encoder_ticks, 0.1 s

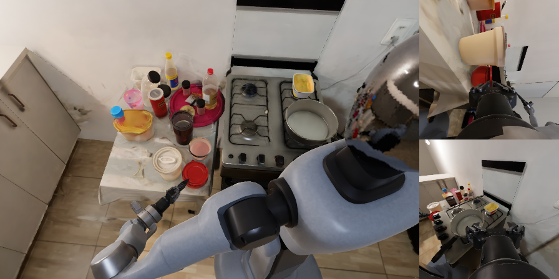R joints -142 47 111 122 54 -32 -49, 303 -458 383, 75 31 -59, 39 -92 1, 102. L joints 72 -26 24 -64 -108 22 72, 325 291 86, 50 -86 -11, -1 -13 99, 7. Camera -106 342 1113, 49 -18 -85, -33 -94 0
430,2584,3308,3433,2657,1688,1491,102,2864,1756,2317,1322,823,2299,2871,7

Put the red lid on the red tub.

430,2584,3308,3433,2657,1688,1491,102,2867,1759,2318,1329,825,2300,2878,0
